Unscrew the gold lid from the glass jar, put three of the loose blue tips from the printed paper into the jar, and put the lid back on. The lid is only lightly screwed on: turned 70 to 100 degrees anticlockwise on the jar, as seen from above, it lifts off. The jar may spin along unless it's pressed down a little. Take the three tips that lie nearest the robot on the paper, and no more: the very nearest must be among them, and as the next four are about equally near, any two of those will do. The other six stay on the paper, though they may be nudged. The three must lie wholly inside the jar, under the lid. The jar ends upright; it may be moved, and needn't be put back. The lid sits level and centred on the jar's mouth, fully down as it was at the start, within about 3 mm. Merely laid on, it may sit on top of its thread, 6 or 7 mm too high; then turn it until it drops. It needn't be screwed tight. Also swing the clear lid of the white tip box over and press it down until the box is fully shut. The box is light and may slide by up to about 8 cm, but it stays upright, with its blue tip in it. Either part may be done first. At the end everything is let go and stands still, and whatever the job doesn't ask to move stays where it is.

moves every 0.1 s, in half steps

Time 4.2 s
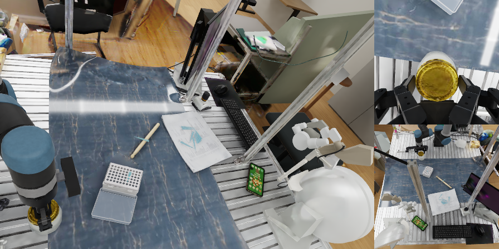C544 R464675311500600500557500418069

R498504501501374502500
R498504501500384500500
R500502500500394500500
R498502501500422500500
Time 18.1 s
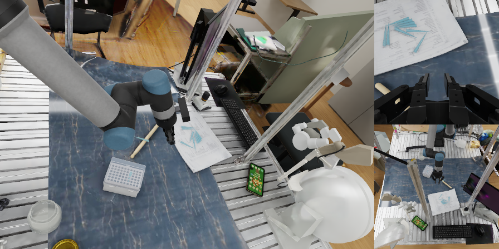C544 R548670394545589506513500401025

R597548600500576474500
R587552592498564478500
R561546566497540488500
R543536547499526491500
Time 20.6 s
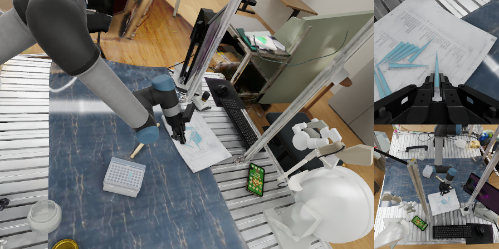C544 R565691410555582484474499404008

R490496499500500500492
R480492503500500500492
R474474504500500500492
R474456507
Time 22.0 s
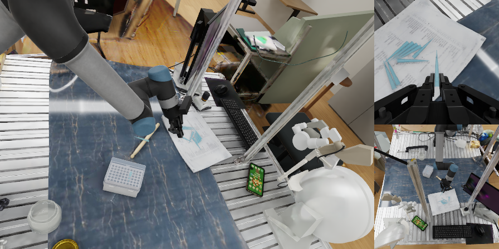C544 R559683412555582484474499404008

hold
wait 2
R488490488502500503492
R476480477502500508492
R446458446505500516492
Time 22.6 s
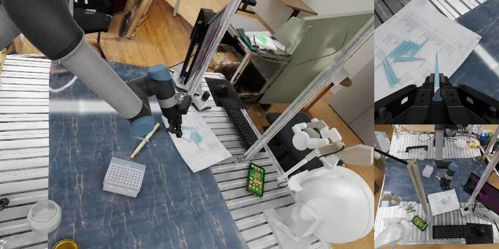C544 R556680409552584485474500404008

R426444426506500522492
R404432401509500530492
R399432396509500534492
R392438388511500538492
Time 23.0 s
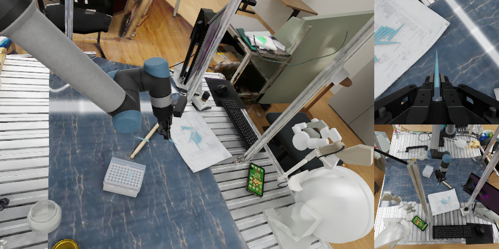C544 R539669392536593490474500403008

R389446387511500540492
R387456384512500542492
R384462383511500545492
R383466382514500546492
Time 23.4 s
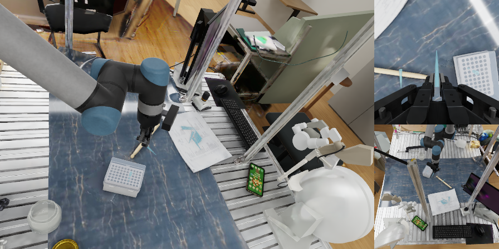C544 R518661371509600497474500403008

R383468382514500546492
R383468382514502546492
R384468383512502547492
R384468383511500545492
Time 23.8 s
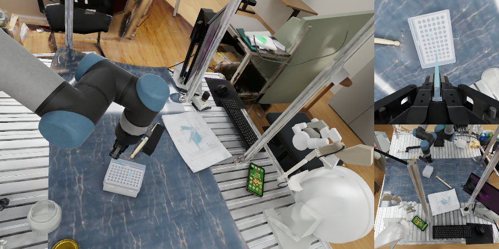C544 R496655350480598505474500404008

R385468381512500542492
R385474381509500534492
R386476380509500530492
R388486381505500520492
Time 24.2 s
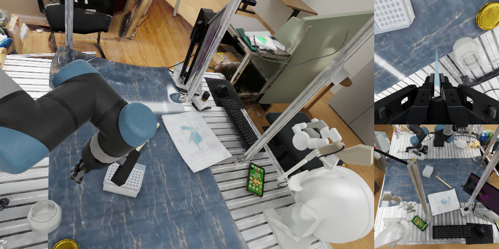C544 R475650329459590511474500403008

R388492381505500516492
R408510404501500506492
R429522422
R469552458
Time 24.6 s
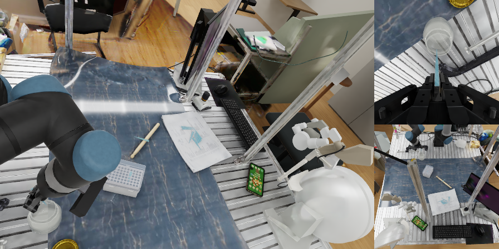C544 R460652312455588512474500403008

R494574478
R516592500
R518594503
R518580506
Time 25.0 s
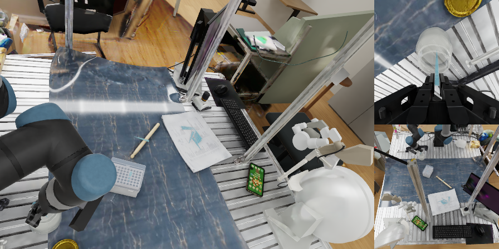C544 R461667311455589512474500403008

R515566505
R508536505
R504518502
hold
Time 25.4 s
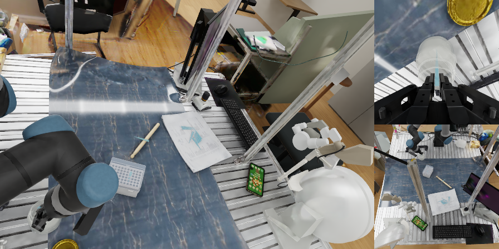C544 R463674312455589512474500403008

hold
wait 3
R500500500501500502514
R500500500500500500507
R505482504500500496507
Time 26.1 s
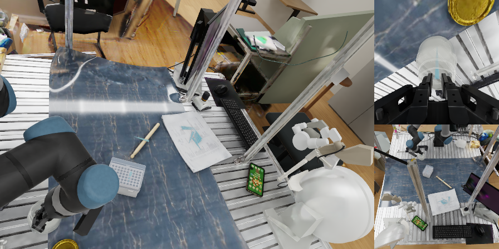C544 R463674312455588512474500403016

R509466511498498492500
R526450531496494486500
R541448548496490482500
R571466578495486473520
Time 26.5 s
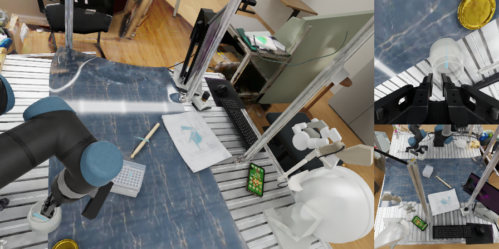C544 R468666318463592509478500402015

R589488600493484469520
R605506618494484466520
R605508621494484466508
R604508624497482464500
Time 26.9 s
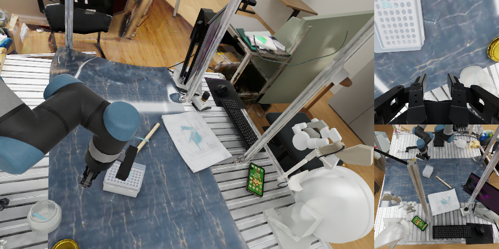C544 R486666339482598502488500401035

R605508626497482464500
R607508625498482466500
R607510625498484466500
R608508624500484465500
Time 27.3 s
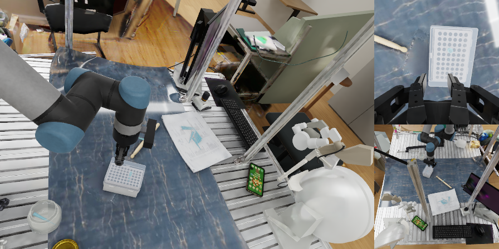C544 R506668362504600500499500400035

R607508625501484464500
R608506624502484466500
R607508625502482466500
R609508625502484466500
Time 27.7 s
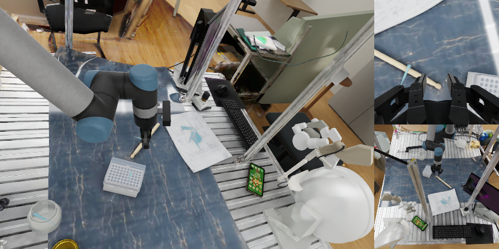C544 R525670384526596503510500401035

R607510625502484466500
R607514625505486469500
R604518624506484471500
R606526623506486475500
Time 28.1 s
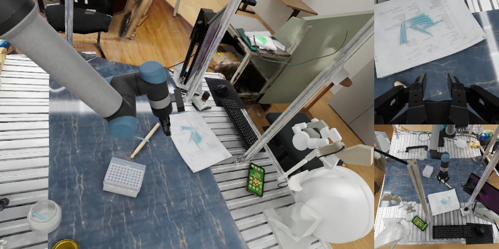C544 R544672407544589509520500402035

R605530621504488476500
R599534615503492482500
R589534607504492484500
R566528577504496491500
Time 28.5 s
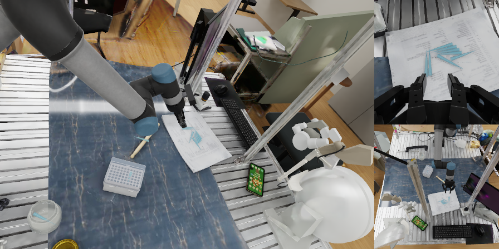C544 R561678427554583514525500403035

R547520553503496493500
R521508522
R509504511
hold
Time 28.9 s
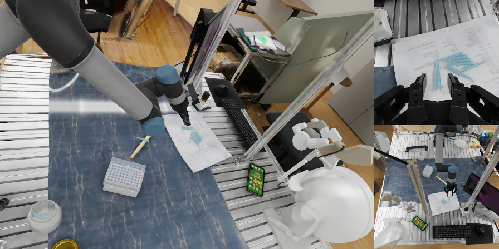C544 R566680432555582515526500404035

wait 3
R502514499
R502528499
R502542499
R500546500499498498500
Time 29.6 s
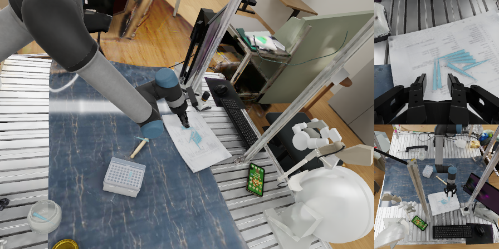C544 R566685432555582516527500404035

R500546500
R500542500500496500500
R500526500499498503465
R500510500500498500465
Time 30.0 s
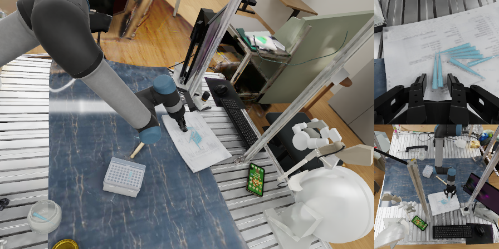C544 R566691433555582516528500404027

R501500497500500500466
R499500498500500500480
R490496495500500500485
R481490493500500500485
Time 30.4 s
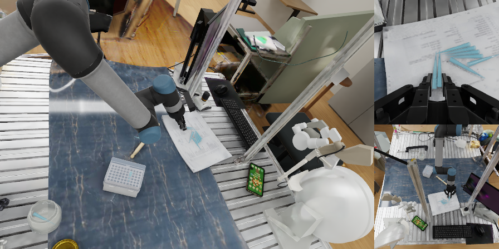C544 R565691432555582516528500404015

R473472491500500500485
R473458491
R479452492
R485458495
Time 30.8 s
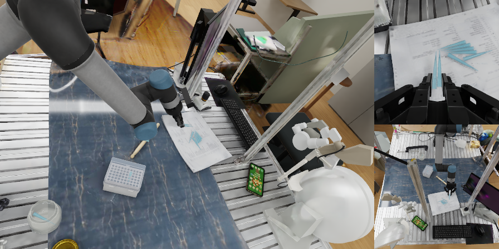C544 R561685431555582516528500404015

R493474497
R496486498
R497494499
R497496499
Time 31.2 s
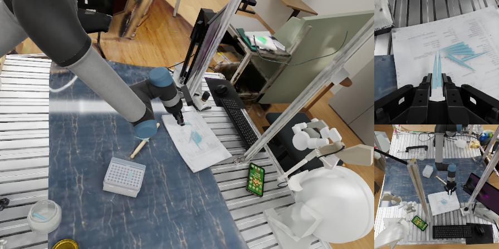C544 R560683431555582516528500404015

hold
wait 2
R489490486499500503490
R479480473499500505490
R452460440495500515490
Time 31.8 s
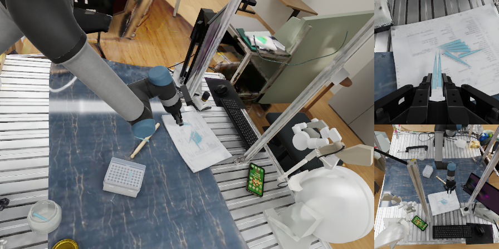C544 R557680428553584516528500404015

R434446419494500520490
R414436393491500527490
R407436386492500529490
R400442378490500534490
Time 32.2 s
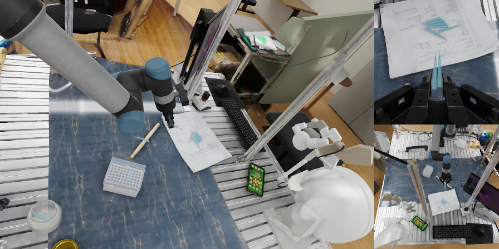C544 R542670409538592511528500404015

R399448377491502536490
R398458375490502537490
R396462372488500538490
R393468371487500541490
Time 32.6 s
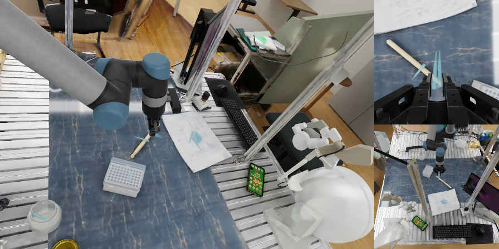C544 R523662387515599504528500404015

R395470370488500542490
R394472373488500542490
R396472372487500541490
R393472371487500541490
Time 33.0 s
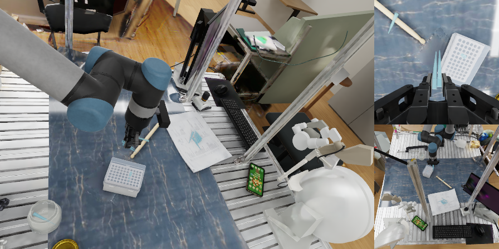C544 R503656363488599496528500404015

R393472371487500541490
R393474371489500540490
R393476371490500537490
R395482370493500530490
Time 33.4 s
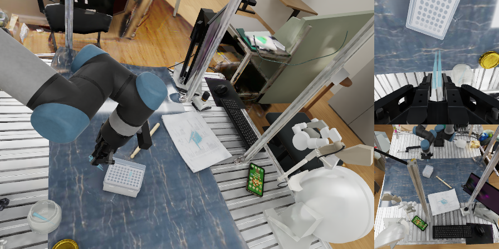C544 R484652340465593490528500404015

R393486371494500525490
R394492373494500518490
R394496373496500512490
R415510395499500505490
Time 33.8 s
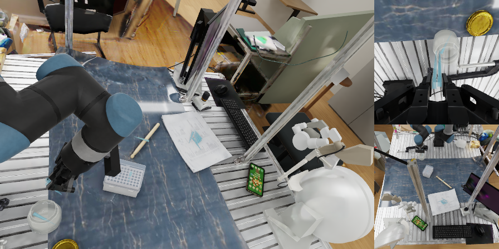C544 R465650317455589487528500404015

R433522414
R470552455
R492572479
R515590505
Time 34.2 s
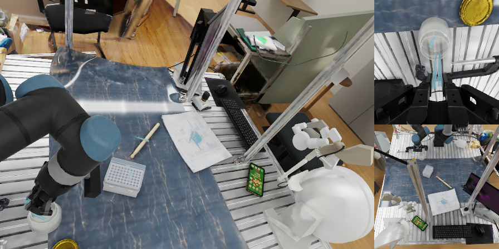C544 R459659309455589487528500404015

R518590510
R517578513
R513564511
R509536506
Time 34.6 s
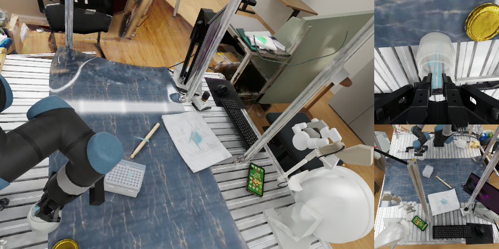C544 R462672311455589487528500404015

R505518504
R501504502
hold
hold
hold
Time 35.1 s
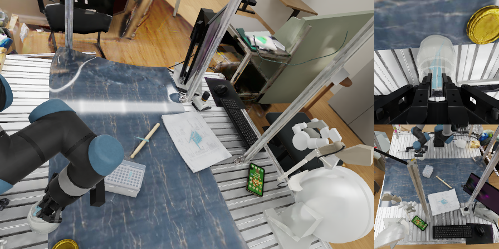C544 R462674311455588487528500404015

hold
hold
R500500500500500500514
R500500500500500500508
R500482500500500500508
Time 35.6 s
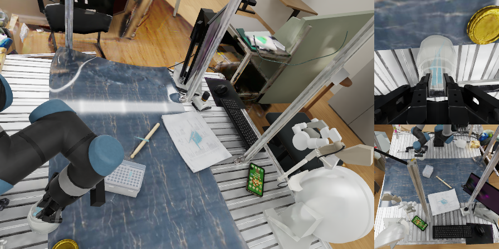C544 R462673311455588487528500404024

R500464500
R511448491501502495500
R520444483502506487500
R545464458507514470540
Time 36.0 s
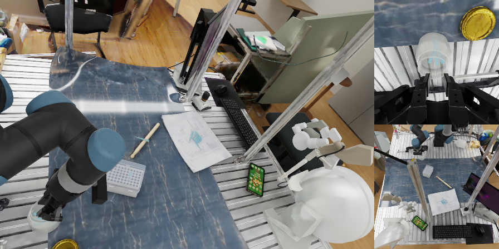C544 R465666310459591489526500403024

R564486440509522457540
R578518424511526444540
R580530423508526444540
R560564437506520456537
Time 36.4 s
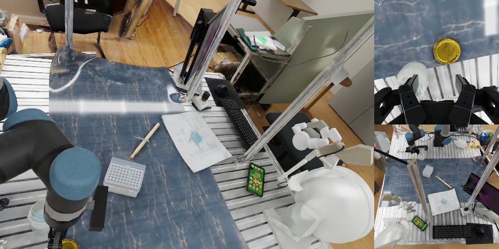C544 R478669297490599499511500401066

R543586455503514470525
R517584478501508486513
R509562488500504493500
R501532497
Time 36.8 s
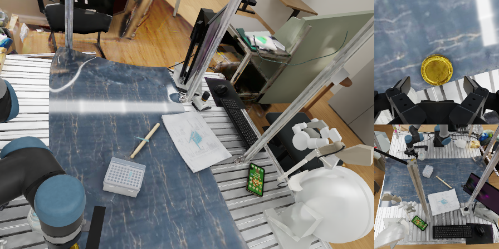C544 R483681293500600500506500400085

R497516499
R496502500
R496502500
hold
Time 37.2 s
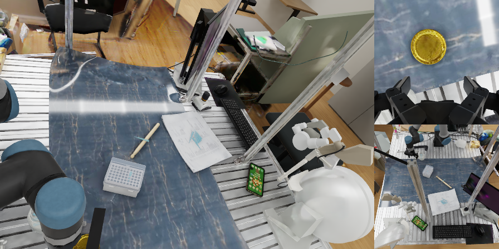C544 R483682293500600500506500400085

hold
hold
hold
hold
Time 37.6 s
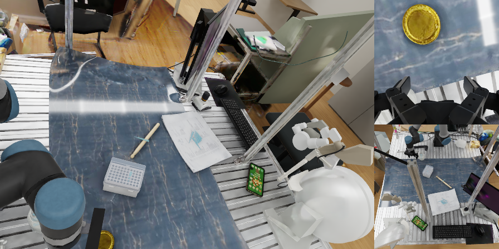C544 R483683293499600500506500400085

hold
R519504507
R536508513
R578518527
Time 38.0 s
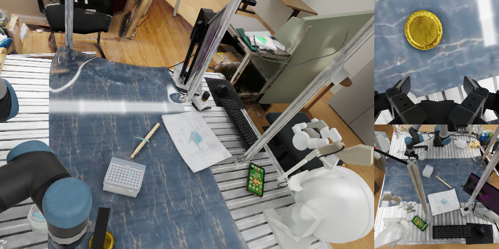C544 R487684294499600500506500400085

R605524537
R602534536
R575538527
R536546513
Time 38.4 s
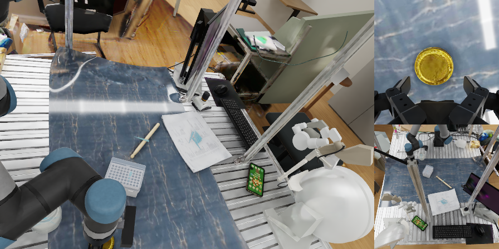C544 R502690300499600500506500400085

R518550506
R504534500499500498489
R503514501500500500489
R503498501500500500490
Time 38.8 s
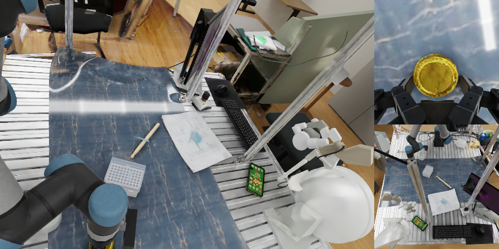C544 R503695300500600500506500400074

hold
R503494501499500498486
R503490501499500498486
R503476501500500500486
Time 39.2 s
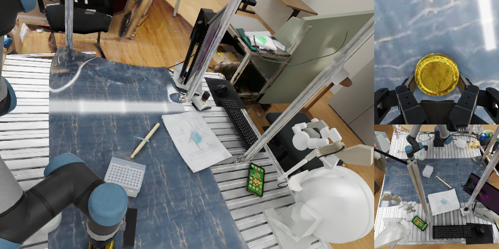C544 R502694300500600500506500400066

R500462500500500500494
R498424501500502500494
R496394500499502498494
R488378503
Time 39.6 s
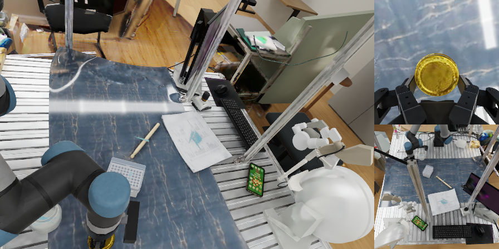C544 R501681301499600500505500400066

R482382504
R456416513499504498490
R434444519499508498490
R394482530499512498490
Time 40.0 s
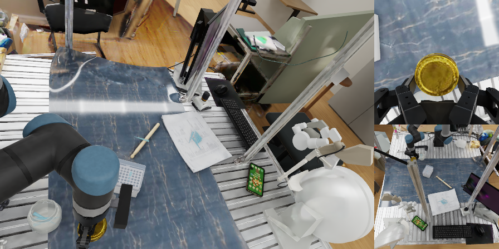C544 R492667304499600500502500400066

R372494536500514500490
R367506539500514500490
R381504535500514500490
R412502525499510498490
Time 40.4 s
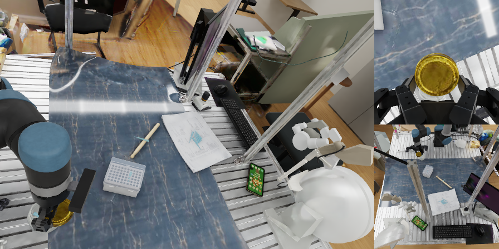C544 R469667310499600500493500400066

R438500517499506498490
R474500507
R490500504
R500500500
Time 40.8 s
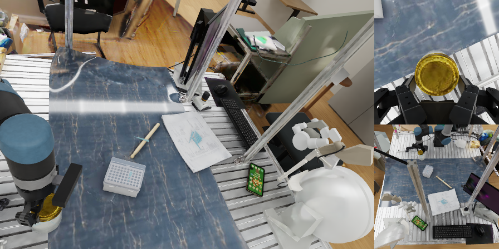C544 R463668312500600500492500400066

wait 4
R491504501
R480510503
R482516502
R493520500
R499524498
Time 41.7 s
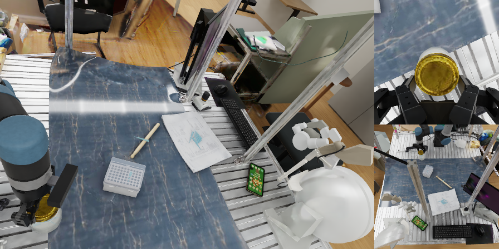C544 R461670312500600500492500400066

R498526501
R498522501501508502514
R499518503501516502500
R499514505501542502500
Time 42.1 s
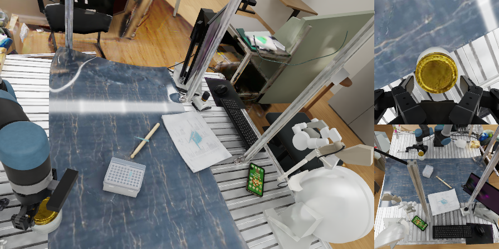C544 R461674312500600500485500401077

R500512507500562500495
R501508506500574500489
R501508506500570500490
R501504506500542500500
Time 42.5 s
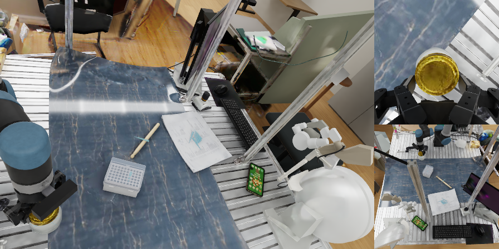C544 R462675313500600500446500416069

R500504504500516500500
R499502503
hold
hold
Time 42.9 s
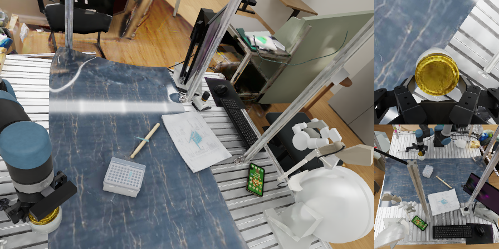C544 R462675313500600500443500418069

hold
hold
R498502501500500500516
R498502501500500500516
R498484501500500500515
